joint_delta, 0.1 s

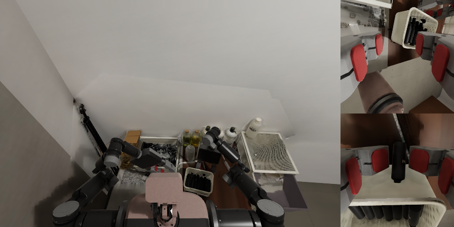R joints -38 96 -135 65 43 -112 -114, 395 -255 24, -17 6 -98, -32 -95 0, 15. L joints -142 -101 139 -115 -56 109 -94, 320 8 217, 1 -56 -83, -2 -83 56, 66. Camera -126 -27 1223, 69 2 -73, 0 -100 -2

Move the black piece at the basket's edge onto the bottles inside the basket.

R497499500507499498505499 L500500500500500500500498
